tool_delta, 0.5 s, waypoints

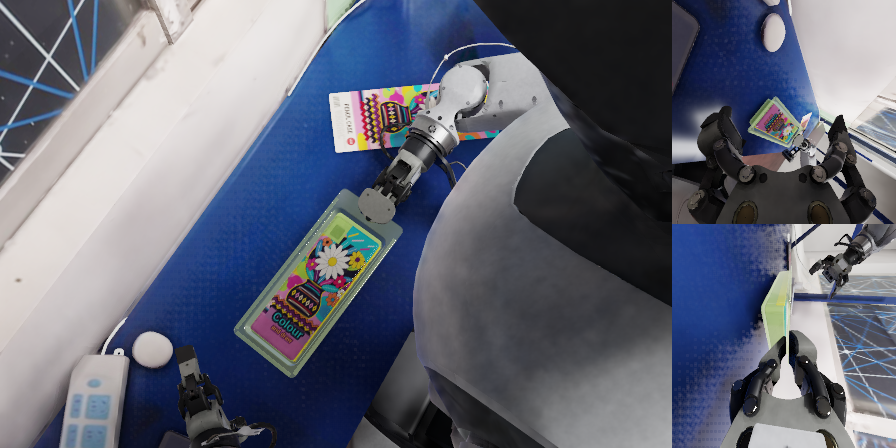R 55 876 314, -60 14 -79, -8 -99 -11, 3. L -172 797 54, -30 71 64, -29 -71 64, 120. Camera 938, 0 95 33, 100 0 0

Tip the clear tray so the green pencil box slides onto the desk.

R500523496489499501497 L500500500500500500501
